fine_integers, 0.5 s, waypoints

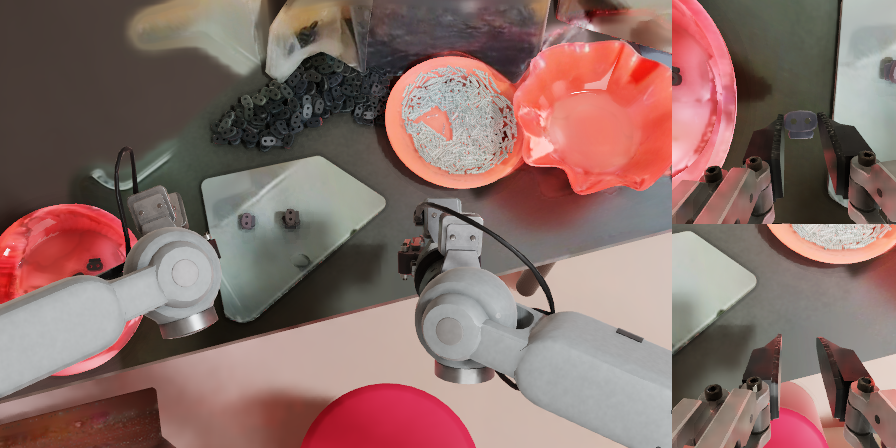R 529 -189 127, 49 -2 -87, -4 -100 0, 26. L 540 118 76, 32 8 -95, 28 -96 1, 21. Camera 147 -53 1376, 31 -2 -95, -5 -100 0
52878,-18881,12714,30259,-672,7964,2557,53984,11797,7622,-30299,-4364,-5112,2083

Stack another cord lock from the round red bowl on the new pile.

52888,-18873,12728,30244,-686,7968,2617,57324,4135,4435,-30909,-1381,-4987,1378
